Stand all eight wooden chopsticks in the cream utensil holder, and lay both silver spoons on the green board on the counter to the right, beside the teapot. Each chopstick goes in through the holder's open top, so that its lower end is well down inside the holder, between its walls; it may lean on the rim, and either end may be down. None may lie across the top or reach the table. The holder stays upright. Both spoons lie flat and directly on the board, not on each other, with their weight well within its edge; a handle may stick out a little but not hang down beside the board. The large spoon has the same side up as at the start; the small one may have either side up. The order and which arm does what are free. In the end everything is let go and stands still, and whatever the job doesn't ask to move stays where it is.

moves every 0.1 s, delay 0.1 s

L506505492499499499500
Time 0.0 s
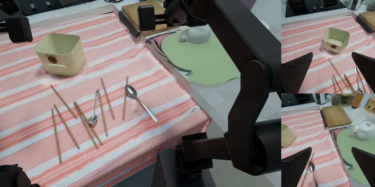C551 R513570380487565575598500517087 L401572364490566575599499514087

L512511484497499499500
L518529474490496497495
L522545468483493494495
L523557466476490491481
L522561467472489490485
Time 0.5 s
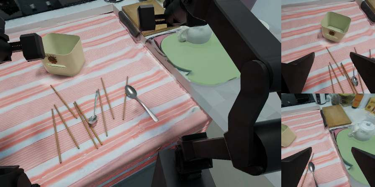C551 R513570380487565575598500517086 L409585352490578562598497521075

L520563469470488490481
L520565471469488489500
L517565475472488490493
L515563479475490491506
L510554485482493493500
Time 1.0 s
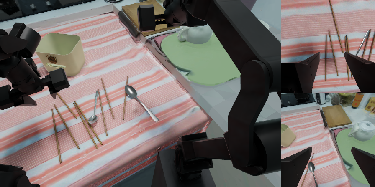C551 R513570380487565575598500517086 L418616337496599514590498543052

L507544491487495495500
L503531495494497497500
L501521498
L501510500
L500503500
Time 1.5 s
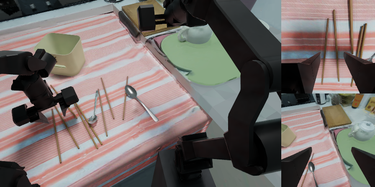C551 R513570380487565575598500517086 L420634333501600498587500549050

hold
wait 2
L499507501
L497514502
L497515500
L498513500499501501500
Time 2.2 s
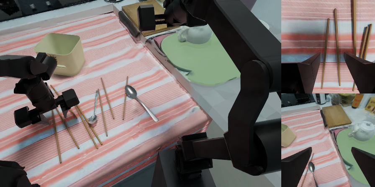C551 R513570380487565575598500517086 L419638333501600499587500549050

L499509499
L500507500
L500504500
L500503500
L500502499
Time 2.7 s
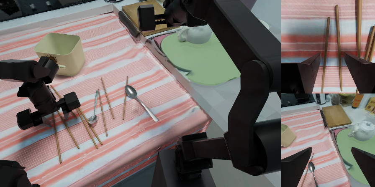C551 R513570380487565575598500517086 L419641333501600498588500548050

L499502499
L499502499
L499502499
L500502499
L500502499
L500502499
L499502499
L499501499
L500500499
L500500499500500500460
L500500500500500500460
L499501499500500500464
L499501499500500500485
L499501499499500500493
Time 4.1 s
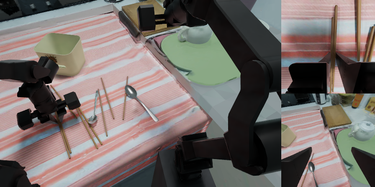C551 R513570380487565575598500517086 L419641333501600499588500548008

L500501499499500500493
L500500499500500500493
R494505493499499500500 L499491502
R488511486498498499500 L499481505501501500493
R480528478494494497491 L496462519507504501493
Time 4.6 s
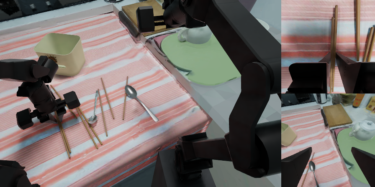C551 R511572379486566574598500518086 L419639334501600498588500548008

R477542472490491495491 L494449529512507502493
R476555470485487493464 L492442541517510503493
R477559471482485491470 L491443545519512504493
R479562474480483490460 L490445550522514504493
R480563475480482491477 L489447552524515504493
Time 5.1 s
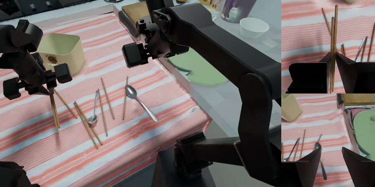C551 R500595365481582554593497537033 L416615351499598522594494533008

R484562479482484492500 L490449554525515504493
R486561482484486493500 L490450555526516504493
R490552488489490495500 L489452557525516504493
R494543492493493496500 L489453558525516504493
R497528497497497498500 L489456559524515504493
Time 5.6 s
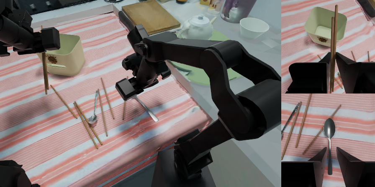C551 R492626356482595524581500559020 L410589383507577563600491500008

R498519498 L489458560523514504493
R500509500 L489463560520512504493
R500504500 L489467559517511503493
L490475551512508502493
L492483543509505501493
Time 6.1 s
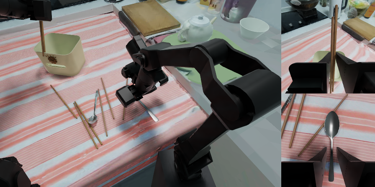C551 R492631356483596523580500560020 L406575410518556581598497480008

L494491530504502501493
L496495520
L499497510
L500497503
L501498500
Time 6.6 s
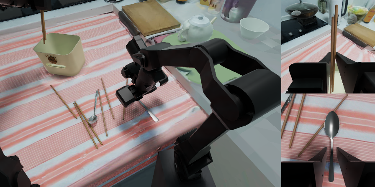C551 R492631356483596523580500560020 L404573422520552583597499477008

L501498500
L501498500
L501498500
L501498500
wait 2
L499508501
L498517504
L498534503
L499547501
R501507501 L500551500
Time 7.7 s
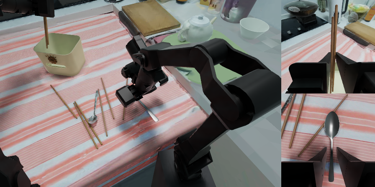C551 R492631356483596523580500560020 L404585422520552583597499477008

R501514502 L500548500
R501518500 L500540500
R501517500 L500534499
R500512500 L500523500
R500507500 L500516500
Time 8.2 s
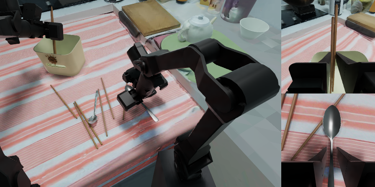C551 R492638356483596523580500560020 L404603422520552583597499477008

R500503499499500500480 L500508500500500499522
R500501499499500500480 L500503500501500499522
R500500500500500500493 L501500500500500500519
hold
hold
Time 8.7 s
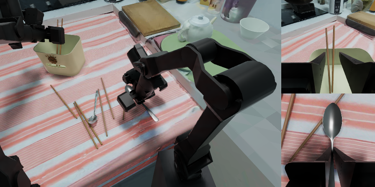C551 R492639356483596523580500560004 L404605422521551583597499477029

hold
hold
hold
R504489501500501500496 L509498494
R507477503500503500497 L518495489499500500500
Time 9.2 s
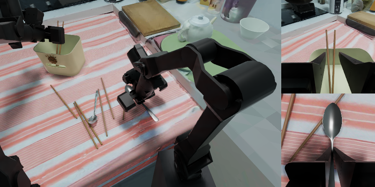C551 R492638356483596523580500560004 L404605421521552583597499477029

R522462513500512500496 L537495479494499501500
R536454521500520500496 L551495471489498501500
R551455528501528500496 L559500465483497502500
R557462531501532500497 L561504464481496502500
R562470532500536500496 L561508463479495502495
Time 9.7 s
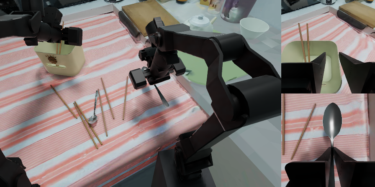C551 R509620365490596527594500533004 L426603408517566573598498479029

R563474533500537500496 L561511464478495503495
R564481534500537500497 L560515464476495503500
R565484535501537500497 L558518464476495503500
R565491534500533500496 L558523465477496502500
R565495534500530500497 L557527466478496502500
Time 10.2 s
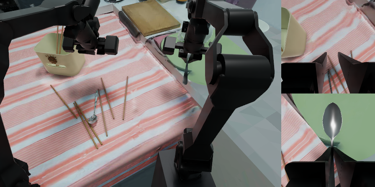C551 R545609383510596526593500464004 L459611386506592539599499488024

R554501529500521500497 L552534469481496502500
R545504524500515500496 L547537472484497502500
R529506516500507500497 L533539480488497502500
R520506510 L522537487492498501500
R508503505 L510528494497499500500
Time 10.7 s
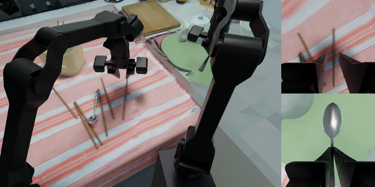C551 R564611392516596522583499444004 L477627374500599516600501494024

R502500502 L504521498
L501510499
L500502500
hold
hold
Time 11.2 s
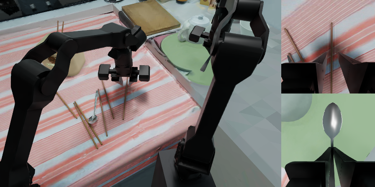C551 R566612393516596522583499445004 L479634372500599515600501494024

hold
L501507501
L501513503
R500507501 L500515502
R500515501 L499513501
R501518500 L499509500
R501517500 L500506500
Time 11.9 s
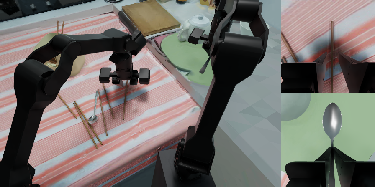C551 R566616393516596523583499445004 L479640373500599515600501494024

R500511501 L500504500
R500507501 L500503500
R500503500 L500502500
hold
hold
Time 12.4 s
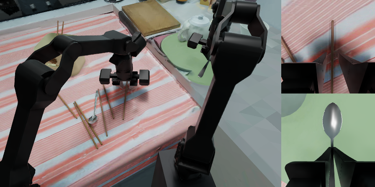C551 R566619393516596523583499445004 L479640373500599515600501494024

hold
R500500500501500500522 L500501500499500501477
R500500500501500500522 L500501499499500501477
R500500500500500500519 L499500499500500500491
hold
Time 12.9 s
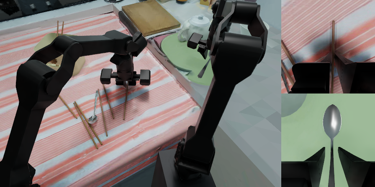C551 R566619393516596523583500445026 L480640373501599515600500494003

hold
hold
hold
R493491497 L498489502
R486483494 L496479503
R465478487500497500500 L486461509
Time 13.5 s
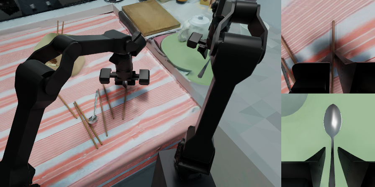C551 R564617392516596523583500445026 L478639373500599514600501494003

R448478480500495500500 L479448515
R436484475500492500500 L470443521504500498498
R433489473500490500500 L465444523506501498498
R432495472500489499500 L462447526512502498498
R431498473500488499500 L459447527517503499498
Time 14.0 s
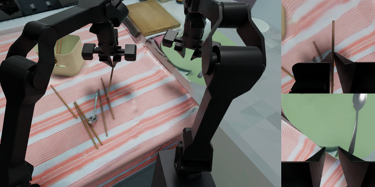C551 R532608381513596525590500457026 L463612384502598521600500493003

R432501473500488500500 L457450528522504498498
R432502473500487500500 L456452529525505498498
R432505473500487500494 L455454530528505497498
R432507473500487500494 L454455531530505496498
R432510472500487500500 L452457532530505496498
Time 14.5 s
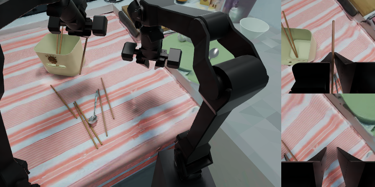C551 R501610370508596528597499476019 L443592399509582556599498487003

R432512473500487500500 L451458532530505497498
R433515473500488500500 L452463531527505498498
R434517474500489500500 L453468530524505498498
R437523476500491500500 L460476526518503498498
R440527477500492500500 L465483522513502498498
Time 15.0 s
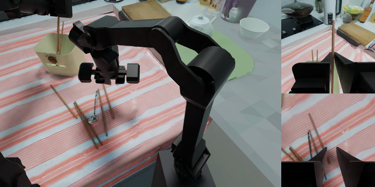C551 R464618356501596529600499499019 L416574418520546586598499478003

R455530483501495500500 L478490515508502499498
R467531487501496500500 L486494510505502499498
R483526494 L495496505
R492520497 L499497502
R498510500 L502497500
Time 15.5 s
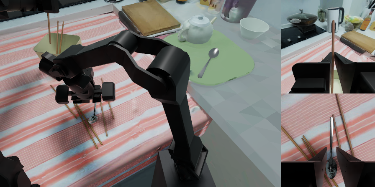C551 R449632350500596529600499505019 L409573423522540589597499477003

R499503500 L502497499
L502497499
L502497500
L502497500
hold
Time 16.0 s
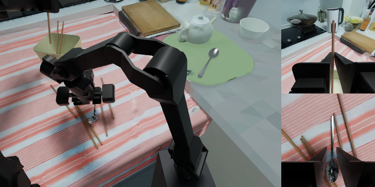C551 R449633351500596529600499505019 L409572423522539589597499477003

hold
hold
hold
L499507502
L498517504
R501507502 L499535503
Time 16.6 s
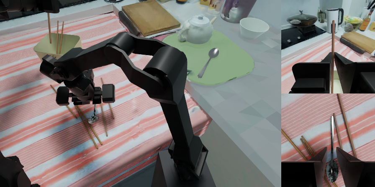C551 R449633351500596529600499505019 L409573423522539590597499476003

R502514504 L500548501
R502516504 L500552500
R501513502 L500550500
R500509501 L500541500
R500506500 L500534500
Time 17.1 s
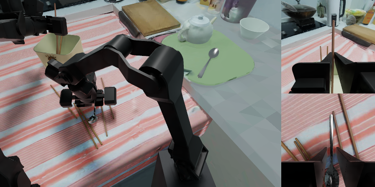C551 R450639352500596530600499504019 L409597423522539589597499476003

R500504500 L500524500
R500503500 L500517499
R500502500 L500509499
L500504500
hold
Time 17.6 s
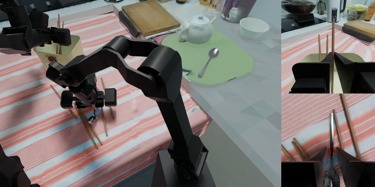C551 R450640352500596530600499504019 L409604423522539589597499476003

hold
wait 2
R500501500499500499481 L500500500500500501522
R500501499499500499481 L500501500500500501522
R500501499500500500494 L500500500500500500519
hold
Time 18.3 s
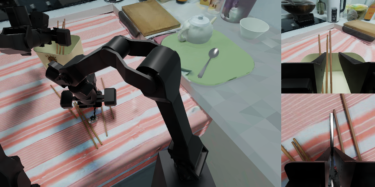C551 R449640352501596529600498504004 L409604423522539589597499476026

hold
hold
hold
R505490501 L501493492499499500500
R510480503 L501486485497497499500
